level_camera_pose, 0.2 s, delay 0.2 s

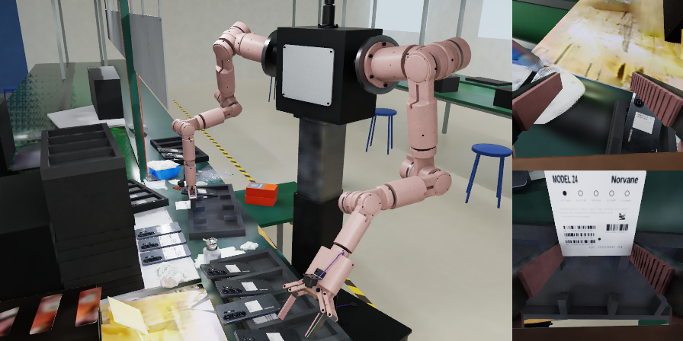R -268 790 1730, 1 100 1, -23 -1 97, 76. L 80 657 799, -56 68 -48, -64 2 77, 81. Base. Camera 849, 0 34 94, 100 0 0
R433698682501600501477499597076 L520664450444568452436502577081 B500500500

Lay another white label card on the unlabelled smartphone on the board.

R423697660501600501468499595070
